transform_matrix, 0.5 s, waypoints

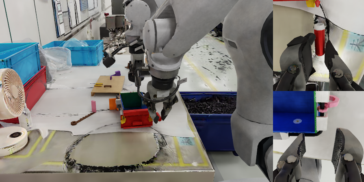R 430 -27 101, 0 1 -100, 14 -99 -1, 37. L 370 185 74, 2 -24 -97, -99 -14 1, 11. Camera 447 791 400, -2 -93 -38, -100 2 0
right matrix: 0.990 0.139 0.004 0.430 0.139 -0.990 0.010 -0.027 0.005 -0.010 -1.000 0.101; gripper: 0.037
left matrix: 0.140 -0.990 0.025 0.370 -0.961 -0.142 -0.236 0.185 0.237 0.009 -0.971 0.074; gripper: 0.011

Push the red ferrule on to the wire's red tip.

right matrix: 0.990 0.139 0.003 0.430 0.139 -0.990 0.012 -0.027 0.005 -0.011 -1.000 0.101; gripper: 0.036
left matrix: 0.140 -0.990 0.026 0.372 -0.960 -0.143 -0.240 0.178 0.242 0.009 -0.970 0.067; gripper: 0.000
